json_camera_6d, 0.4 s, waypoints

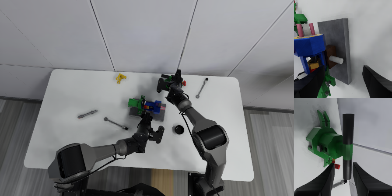R 160 -93 948, 18 -36 91, 16 -91 -39, 31. L -4 126 892, 11 -23 97, -24 94 26, 70. Camera 958, -1 -38 -92
{"right": {"position": [0.160, -0.093, 0.948], "rotation": [-0.971, -0.215, 0.109, 0.157, -0.907, -0.390], "gripper": 0.031}, "left": {"position": [-0.004, 0.126, 0.892], "rotation": [0.964, 0.263, -0.049, -0.242, 0.936, 0.256], "gripper": 0.070}}

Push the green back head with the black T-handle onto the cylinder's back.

{"right": {"position": [0.166, -0.108, 0.968], "rotation": [-0.969, -0.225, 0.105, 0.166, -0.901, -0.401], "gripper": 0.031}, "left": {"position": [-0.004, 0.126, 0.892], "rotation": [0.964, 0.262, -0.051, -0.241, 0.936, 0.256], "gripper": 0.070}}
